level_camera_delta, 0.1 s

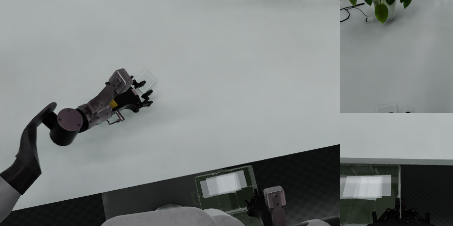R 237 1127 -23, -14 71 69, 98 -1 20, 1. L -69 1071 250, 66 57 48, 60 -2 -80, 25. Camera 1109, 0 99 17, 100 0 0

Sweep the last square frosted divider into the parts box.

R500500500500500500499 L491502507500496500501
